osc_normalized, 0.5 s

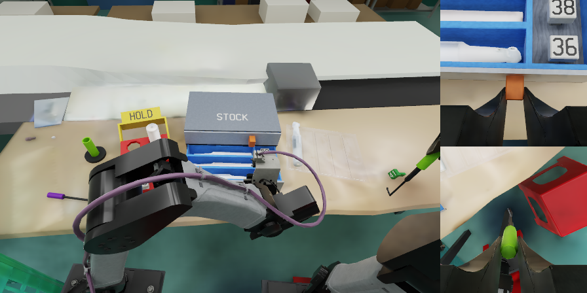R 222 -394 312, 43 -21 -88, -45 -89 -1, 17. L 255 -92 44, 85 9 -51, 9 -100 -1, 18. Camera -69 -6 628, 64 3 -77, 7 -100 2

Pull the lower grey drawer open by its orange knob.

[0.000, 0.000, 0.000, 0.000, 0.000, 0.000, 1.00, -0.052, -0.005, 0.000, 0.000, 0.000, 0.000, 1.00]
